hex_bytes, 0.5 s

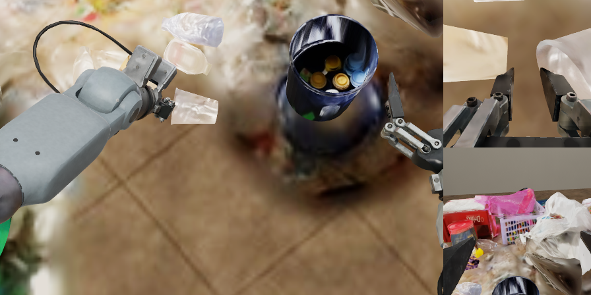R 246 687 300, -10 9 99, 99 0 10, 101. L -109 1174 445, 21 92 34, 85 0 -53, 26. Camera 1192, 0 96 29, 100 0 0

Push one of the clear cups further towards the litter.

80080080080080080000085B82D6AD8038037FFBC3
